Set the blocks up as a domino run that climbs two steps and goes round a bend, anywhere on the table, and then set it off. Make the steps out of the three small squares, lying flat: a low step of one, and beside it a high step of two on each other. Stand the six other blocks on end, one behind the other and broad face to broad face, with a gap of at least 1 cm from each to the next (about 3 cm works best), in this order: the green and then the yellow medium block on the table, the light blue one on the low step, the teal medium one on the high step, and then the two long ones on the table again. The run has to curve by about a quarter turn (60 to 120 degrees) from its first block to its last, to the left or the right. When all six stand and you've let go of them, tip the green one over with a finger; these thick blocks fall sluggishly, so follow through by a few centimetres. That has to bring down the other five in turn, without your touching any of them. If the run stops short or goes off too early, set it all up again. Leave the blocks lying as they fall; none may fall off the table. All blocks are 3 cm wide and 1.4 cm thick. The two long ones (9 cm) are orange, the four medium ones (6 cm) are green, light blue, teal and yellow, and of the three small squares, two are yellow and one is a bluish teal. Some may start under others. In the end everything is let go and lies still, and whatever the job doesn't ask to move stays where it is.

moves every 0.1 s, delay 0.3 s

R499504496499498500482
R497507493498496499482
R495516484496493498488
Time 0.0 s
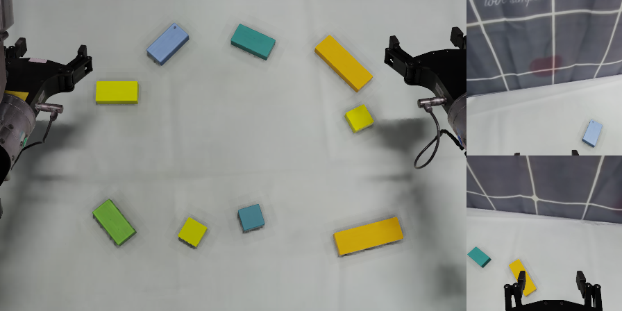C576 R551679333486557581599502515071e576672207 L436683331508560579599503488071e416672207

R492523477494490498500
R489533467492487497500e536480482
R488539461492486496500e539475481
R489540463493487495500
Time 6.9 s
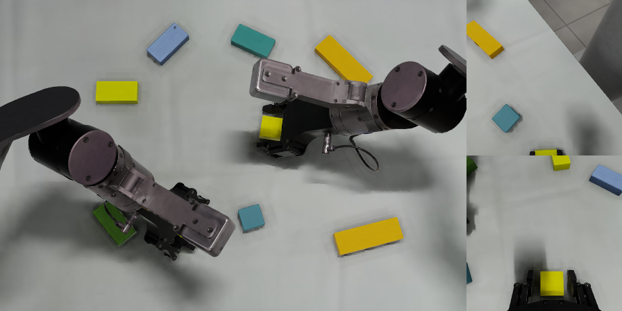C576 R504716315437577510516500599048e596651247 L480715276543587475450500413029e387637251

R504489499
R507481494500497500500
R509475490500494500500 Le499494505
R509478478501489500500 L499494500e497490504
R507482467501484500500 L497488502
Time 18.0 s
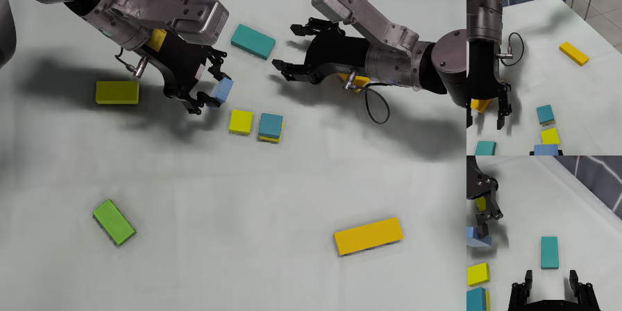C576 R511707342427558537545500589053e594652248 L489699322566572477466501406030e406625274

L508505491499492491490
L503512493499497497490
L502507498
L501502500
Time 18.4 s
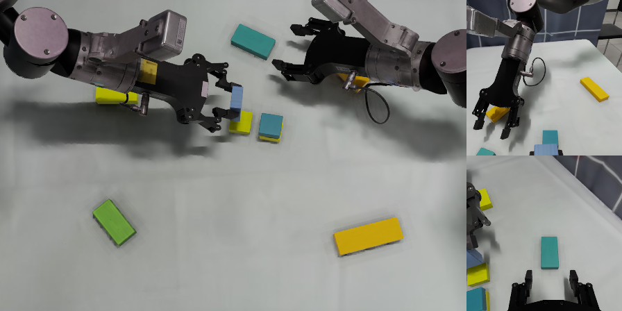C576 R511707342427558537545500589053e594652248 L493699318585552492490500400030e396633263

hold
hold
R495504503 L500504501
R489507506 L500509501
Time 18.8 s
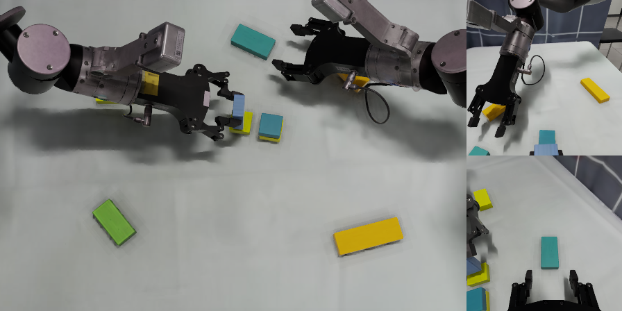C576 R511707342427558537545500589053e594653248 L494701316586550493492500400030e396635262

R482512508 L500510501
R478515510 L500508501
R480515509 L500505501
R485514507 L500504500
R491512505 L499503499500500500520
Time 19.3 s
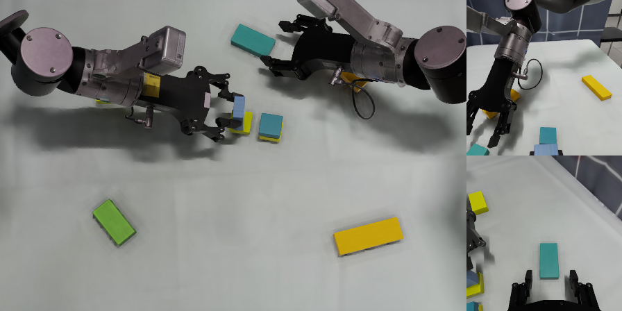C576 R506710345427557537546500589053e589654251 L494704317586550493492500400030e397636262

R494510503 L499502499500500500520
R497506502500500499460 L499502499500500500517
R499503500500500499460
R501502500500500500460
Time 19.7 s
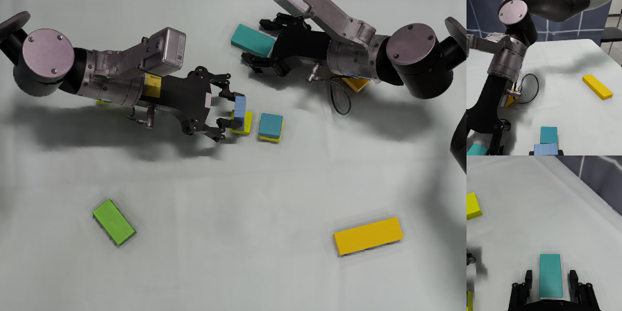C576 R500715348427557537545500589053e583656255 L494705317586550493492500400038e397636263

R501502499500499500472
R501502499500499499472
R501502499500500499472
R501502499 L496494501
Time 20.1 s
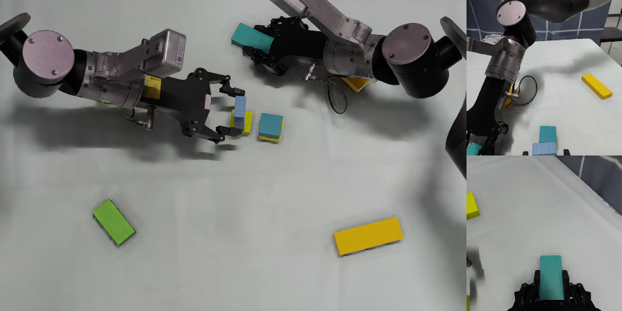C576 R499716349427557537545500589030e582656255 L494705317586550493492500400049e397636262

R501502499 L492488501500500501500
R501502499 L484484503500500508500
L479483504501500513500
R503497498499499500490 L472487506502500520500
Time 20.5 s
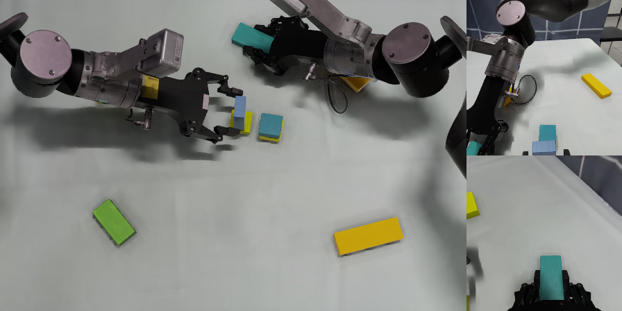C576 R499716349427557537545500589030e582656255 L493704317586550493492500400049e396635262

R505492496499498499490 L467494506502499527500
R512488494499493497490 L467496507502499529500
R515484491499489495490 L467498507502500530500
R521482490499485492490 L467500508501500530500
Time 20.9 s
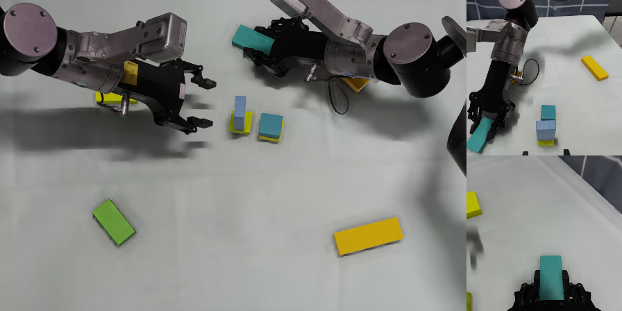C576 R500715348427558536544501590030e583655255 L482701319571570495493499400049e392627263

R523482486499481491490 L469500508501499530500e515484519
R526482485500478489490 L469502508501499531500e521485521
R527483484500476488490 L472503506501499530500
R524483485501474487490 L471503508501499531500
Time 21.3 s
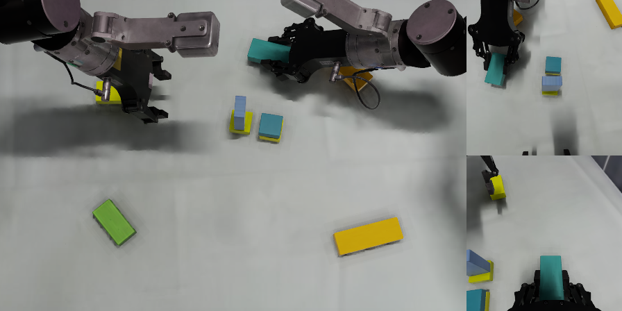C576 R506711341427566519526501597030e588649258 L466702322532595498496499400049e394617268

R522484486503473487490 L470502508500499531500
R518484486505473487490 L476502508500499527500
R515485485505472487490 L480502507500499523500e545481520
R511486485506471488490e498463519 L486503505500499516500e535484514
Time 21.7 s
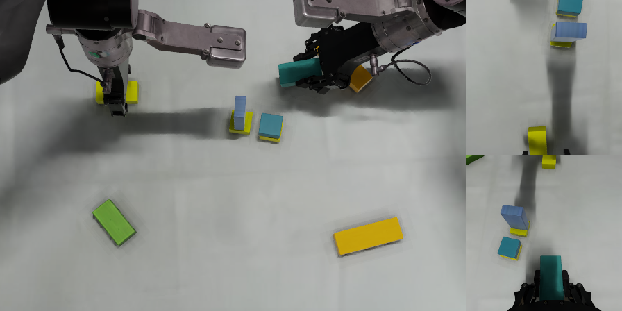C576 R517706332438578492488501599030e590639265 L453704325487599500498500400049e405610277

R510487486508471488490 L488502506501500511500
R510487487511470488490 L494502502500500504500
R509487488511470489490
R506488489512470490490 Le507491502
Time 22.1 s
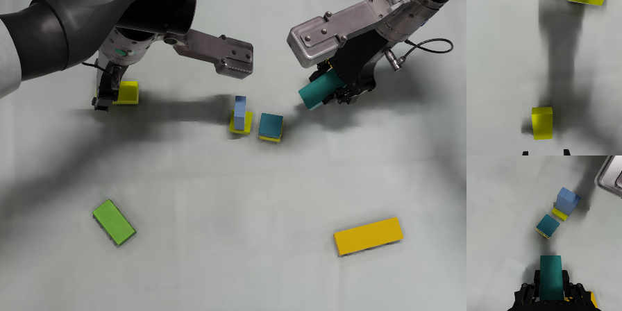C576 R523702324461589476449501586030e589627272 L445705328460592500500500400049e420604284

R504489489513469491490 Le508489502
R499490488513468494490e502472503 L499497503
R498491489514469495490e503470502
R499490492515469496490
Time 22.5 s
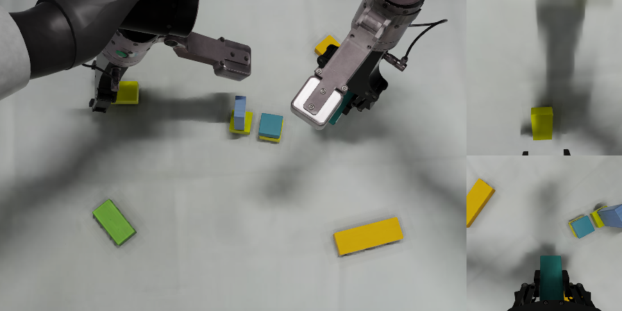C576 R527698318487597480417500556030e589615276 L445706328458591499500499400049e423603284

R495491492515469498490
R492493492515469500490
R490493491514469502490e510481494 Le506493501
R489494493513469504490e512484492 Le506493501
